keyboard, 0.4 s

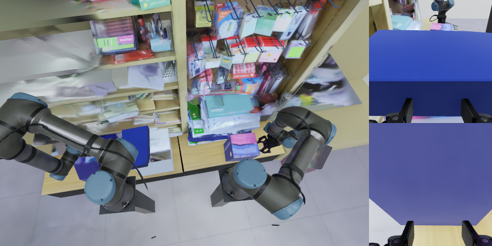R 545 1460 543, -73 68 -5, -7 -1 100, 60. L -448 1215 443, 91 38 16, 17 1 -98, 60. Camera 1804, -2 88 47, 100 2 0

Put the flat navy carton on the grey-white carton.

L> d7 w1
